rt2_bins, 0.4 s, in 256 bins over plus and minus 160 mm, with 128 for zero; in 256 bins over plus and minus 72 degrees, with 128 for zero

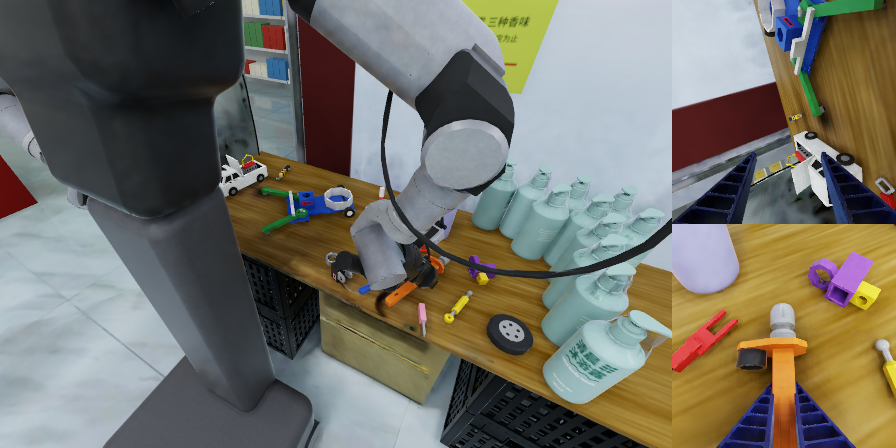R 261 -438 19, 68 -33 -65, -45 -89 -1, 18. L 203 145 164, 86 -26 -44, -37 27 -89, 59. Camera -279 -440 585, 69 33 -64, 44 -90 1

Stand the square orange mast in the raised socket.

0 128 131 143 129 128 127 255 128 128 128 128 128 128 108
